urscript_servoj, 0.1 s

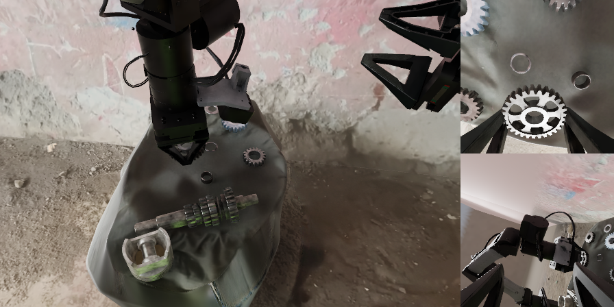R joints -9 89 23 76 -71 79, 319 -200 212, 47 88 5, 32 -11 -94, 69. L joints -40 125 96 -58 0 39, 329 37 38, 5 -3 -100, -98 -19 -4, 57. Camera -22 -17 408, 66 -3 -75, -2 -100 2
servoj([-0.1568, 1.5619, 0.4013, 1.3284, -1.2381, 1.3855]) # right
rq_move(77) # right
servoj([-0.6940, 2.1768, 1.6727, -1.0101, -0.0014, 0.6861]) # left
rq_move(106) # left

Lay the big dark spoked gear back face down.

servoj([-0.1573, 1.5693, 0.4054, 1.3122, -1.2397, 1.3823]) # right
rq_move(78) # right
servoj([-0.6846, 2.2153, 1.6486, -1.0246, -0.0020, 0.7124]) # left
rq_move(210) # left
